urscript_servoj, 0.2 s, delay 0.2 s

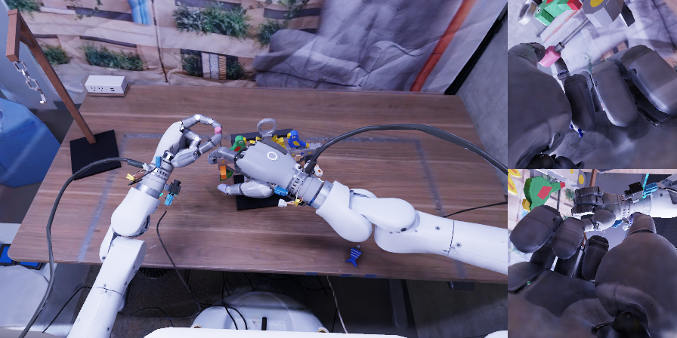R joints 3 -66 -91 -130 -20 0 -25, 418 107 308, 17 75 -63, -69 -36 -62, 45, tips -53 -138 241, -50 -193 241, -19 -135 143, 4 -133 146, 21 -137 140. L joints 62 20 5 -98 -15 -26 -15, 526 120 323, 16 -99 -1, 99 16 3, 13, tips -76 155 213, -77 178 215, -35 141 113, -14 141 110, 7 145 107. Camera 30 10 881, 58 4 -81, 6 -100 0
servoj([0.0607, -1.1449, -1.5959, -2.2696, -0.3477, 0.0003, -0.4449]) # right
rq_move(135) # right
set_thumb([-0.053, -0.138, 0.241]) # right
set_index([-0.050, -0.193, 0.241]) # right
set_middle([-0.019, -0.135, 0.143]) # right
set_ring([0.004, -0.133, 0.146]) # right
set_little([0.021, -0.137, 0.140]) # right
servoj([1.0866, 0.3552, 0.0912, -1.7100, -0.2553, -0.4478, -0.2662]) # left
rq_move(220) # left
set_thumb([-0.076, 0.155, 0.213]) # left
set_index([-0.077, 0.178, 0.215]) # left
set_middle([-0.035, 0.141, 0.113]) # left
set_ring([-0.014, 0.141, 0.110]) # left
set_little([0.007, 0.145, 0.107]) # left

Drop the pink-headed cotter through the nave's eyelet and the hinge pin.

rq_move(137) # right
servoj([1.0839, 0.3527, 0.0945, -1.6936, -0.2539, -0.4648, -0.2676]) # left
rq_move(255) # left
set_index([-0.078, 0.179, 0.215]) # left
set_ring([-0.014, 0.141, 0.109]) # left
